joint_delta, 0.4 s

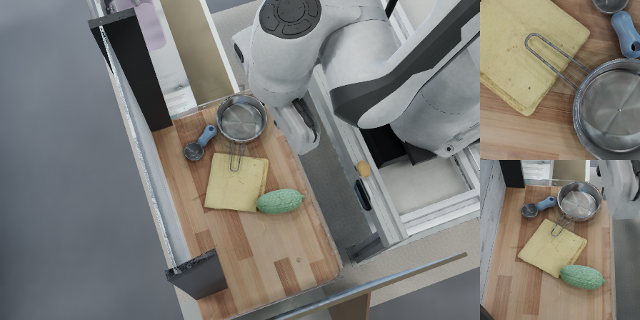R joints -3 -22 -9 -173 -6 152 29, 305 -52 165, 2 1 -100, 18 -98 0, 35. Camera 467 253 980, -10 -28 -95, -94 33 0

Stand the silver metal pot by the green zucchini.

R495625468498491617435502
